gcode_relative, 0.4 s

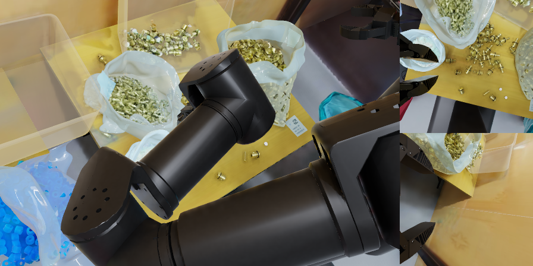R 376 -450 192, 77 29 -56, 36 -93 1, 94. L 258 157 137, 4 -15 -99, -97 -24 0, 29. Camera 51 522 884, 26 -46 -85, -56 -79 25

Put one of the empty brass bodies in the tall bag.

T2 G91 G1 X-0.1 Y-6.9 Z-6.1 A3.4 B1.0 C-5.9 S28.2
